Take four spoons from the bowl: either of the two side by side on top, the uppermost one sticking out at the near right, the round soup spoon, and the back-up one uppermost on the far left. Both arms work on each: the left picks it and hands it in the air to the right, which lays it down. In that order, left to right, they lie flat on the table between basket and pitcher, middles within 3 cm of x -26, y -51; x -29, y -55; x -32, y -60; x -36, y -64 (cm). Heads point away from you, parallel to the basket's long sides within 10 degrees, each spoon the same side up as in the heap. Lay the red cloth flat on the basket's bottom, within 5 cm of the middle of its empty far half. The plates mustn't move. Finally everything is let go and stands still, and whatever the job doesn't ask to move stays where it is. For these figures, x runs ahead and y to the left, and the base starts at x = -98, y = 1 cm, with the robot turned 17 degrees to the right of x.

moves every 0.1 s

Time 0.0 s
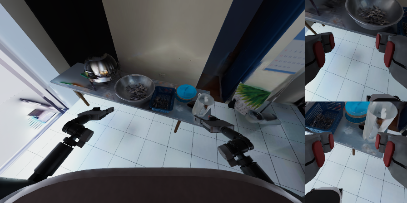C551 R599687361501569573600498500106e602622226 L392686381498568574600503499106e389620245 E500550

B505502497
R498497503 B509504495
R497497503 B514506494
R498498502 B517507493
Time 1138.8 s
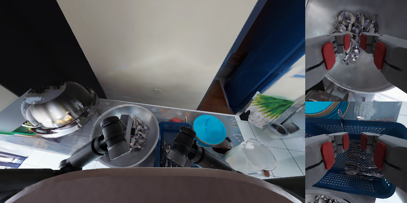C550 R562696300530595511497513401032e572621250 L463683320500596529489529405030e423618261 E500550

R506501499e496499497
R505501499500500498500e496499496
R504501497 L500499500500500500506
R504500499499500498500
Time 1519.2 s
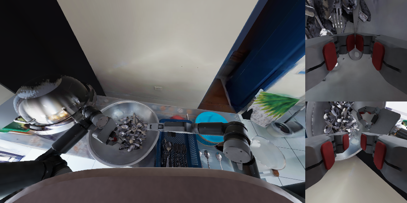C551 R497653318428562531432430481031e587626241 L424716318506600498460500408011e399617264 E500550

hold
hold
hold
hold
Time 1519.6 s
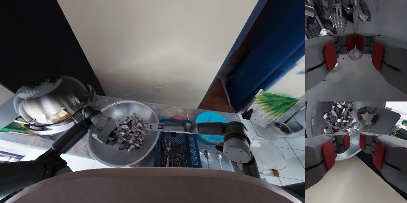C551 R497653318428562531432430481029e587626241 L424716318506600498460500408011e399617264 E500550

hold
hold
hold
hold
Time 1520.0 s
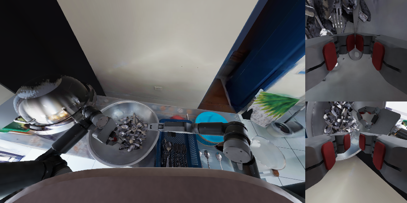C551 R497653318428562531432430481031e587626241 L424716318506600498460500408011e399617264 E500550

R500501500500500500507
hold
hold
R500500500500500500506
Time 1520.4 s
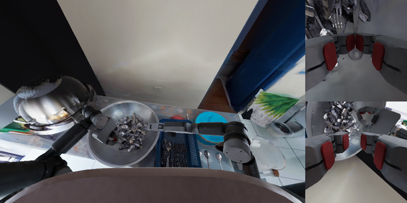C551 R497653318428562531432430481034e587626241 L424716318506600498460500408011e399617264 E500550

hold
hold
R500500500500500500505
hold
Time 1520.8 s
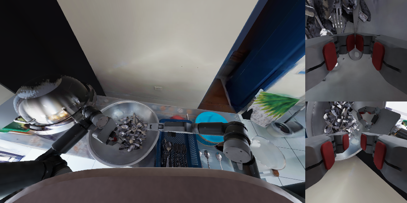C551 R497653318428562531432430481032e587626241 L424716318506600498460500408011e399617264 E500550

hold
hold
hold
hold
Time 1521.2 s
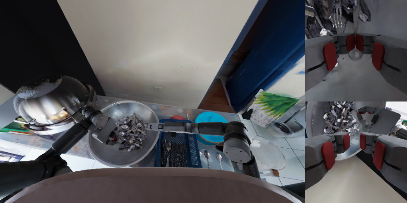C551 R497653318428562531432430480029e587626241 L424716318506600498460500408011e399617264 E500550

hold
R500500500500500500506
hold
hold
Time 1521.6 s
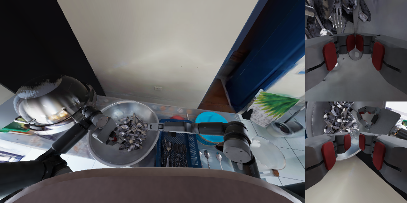C551 R497653318428562531432430480030e587626241 L424716318506600498460500408011e399617264 E500550

R500500500500500500506 L500500500500500500513
L500500500500500500513
hold
R500501500500500500505
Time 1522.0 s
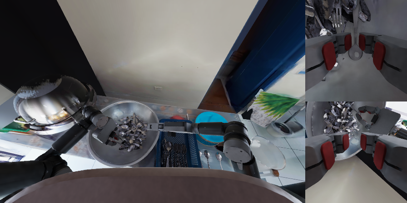C551 R497653318428562531432430480034e587626241 L424716318506600498460500408023e399617264 E500550

hold
hold
hold
hold
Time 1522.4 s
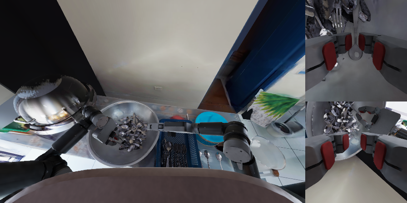C551 R497653318428562531432430480034e587626241 L424716318506600498460500408023e399617264 E500550

hold
hold
hold
hold
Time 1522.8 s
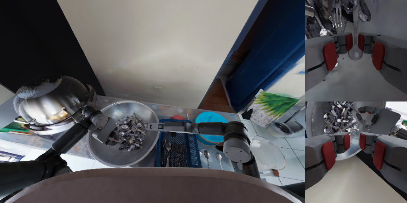C551 R497653318428562531432430480030e587626241 L424716318506600498460500408020e399617264 E500550

hold
R500500500500500500505
hold
hold
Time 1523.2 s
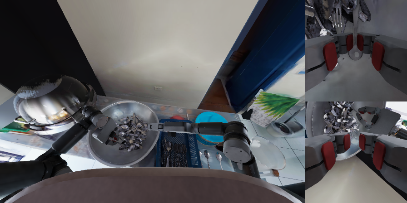C551 R497653318428562531432430480031e587626241 L424716318506600498460500408020e399617264 E500550

R500500500500500500505
hold
hold
R501500500500501500505
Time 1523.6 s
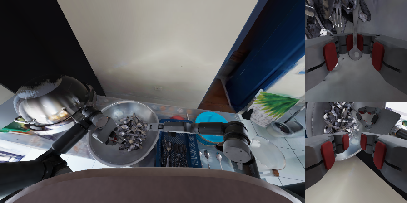C551 R497653318428562531432430480034e587626241 L424716318506600498460500408021e399617264 E500550

L500500500500500500505
hold
R500500500500500500505
hold
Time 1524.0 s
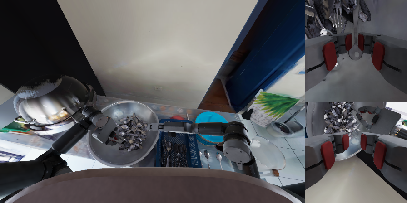C551 R497653318428562531432430481031e587626241 L424716318506600498460500408022e399617264 E500550

hold
hold
hold
L500500500500500500505
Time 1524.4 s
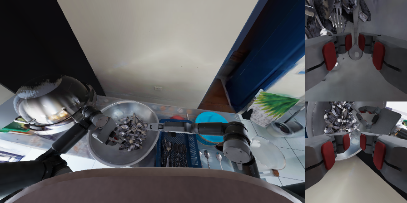C551 R497653318428562531432430481030e587626241 L424716318506600498460500408023e399617264 E500550

hold
R500500500500500500506
hold
hold
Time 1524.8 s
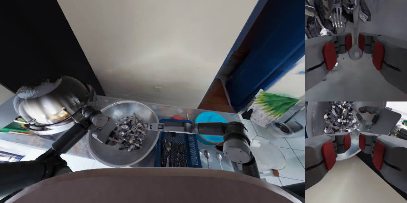C551 R497653318428562531431430481030e587626241 L424716319506600498460500408022e399617264 E500550

R500500500500500500507
hold
L501501500500500500506
R500500500500500500505
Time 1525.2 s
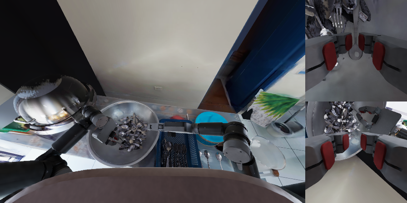C551 R497653318428562531432430481034e587626241 L424716318506600498460500408020e399617264 E500550

hold
hold
hold
hold
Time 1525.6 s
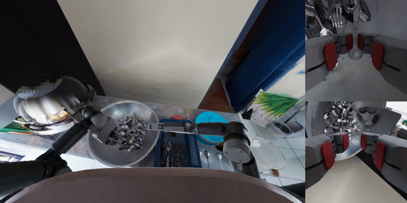C551 R497653318428562531431430481032e587626241 L424716318506600498461500408019e399617264 E500550

hold
L500500501500500500505
R500500500500500500507
hold
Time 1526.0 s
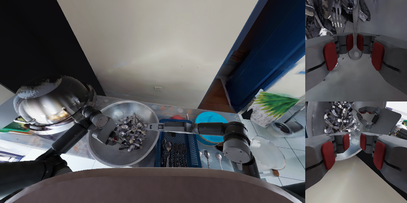C551 R497653318428562531431430481029e587626241 L424716318506600498461500408021e399617264 E500550

L500501500500500500505
R500500500500500500506 L500502500
L500503500
L500503500
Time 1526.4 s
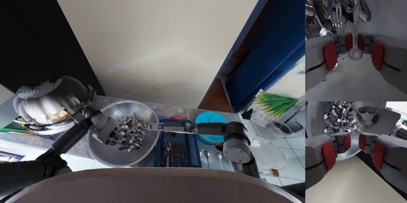C551 R497653318428562531431430481030e587626241 L424717319506600498461500408022e399617264 E500550

R501501500500500500506 L500502500
L501502500
L501502500
R500500500500500500506 L500503500500500500505
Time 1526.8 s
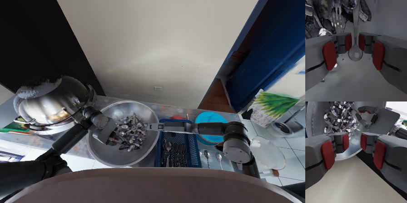C551 R497653318428562531432430481034e587626241 L424718318506600498461500408023e399617264 E500550

L500503500
L500502500
R500500500500500500505 L500502500
L500503500
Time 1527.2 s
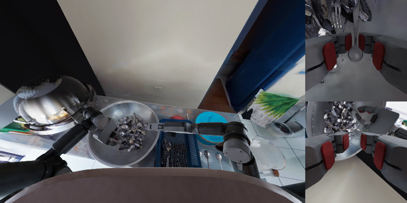C551 R497653318428562531432430481031e587626241 L424719318506600498461500408021e399617264 E500550

L500503500
L500503500
L501502501
L500502501
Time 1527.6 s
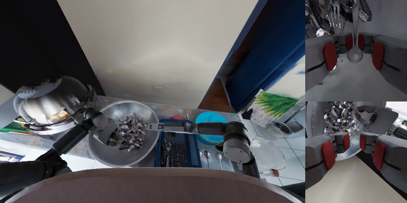C551 R497653318428562531432430481030e587626241 L424720318506600497461500408022e399617264 E500550

L500503500
R500500500500500500505 L500502500500500500505
L500502500
L500502500
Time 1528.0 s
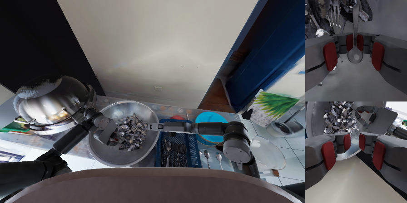C551 R497653318428562531432430480031e587626241 L424720318506600498461500408020e400617264 E500550

R500500500500500500507
L500502500
L500503500
R501501500500500500506 L500502500
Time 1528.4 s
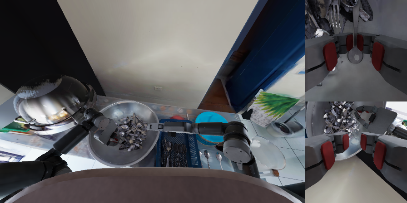C551 R497653318428562531432430480034e587626241 L424721318506600498461500408021e400617264 E500550

L500502501
L500503501
L500502500
L500502500
